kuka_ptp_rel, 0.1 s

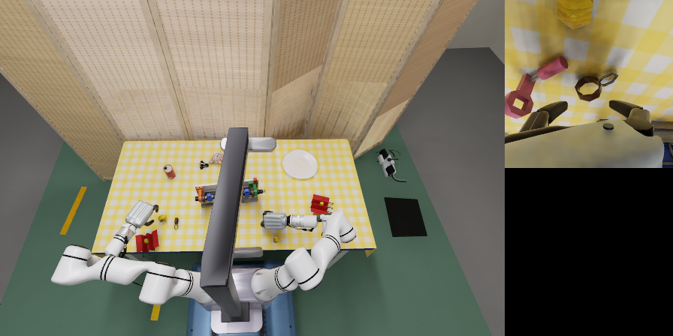R joints 38 -87 5 -51 -149 70 -16, 343 -167 48, 49 10 -87, -19 98 1, 52, tips -7 65 135, -6 135 142, -14 89 85, -32 88 81, -51 93 79. L joints -16 -51 3 -92 101 74 1, 331 373 193, 19 -32 -93, 87 -39 31, 34, tips 13 67 134, 16 124 141, 20 86 84, 37 87 77, 56 94 73. Camera -163 -44 1365, 53 -3 -85, -5 -100 1

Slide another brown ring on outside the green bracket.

R: PTP_REL {A1 -0.11, A2 -0.94, A3 -0.12, A4 1.49, A5 -0.09, A6 0.61, A7 0.10}
R: GRIP(57.3)
L: GRIP(37.0)
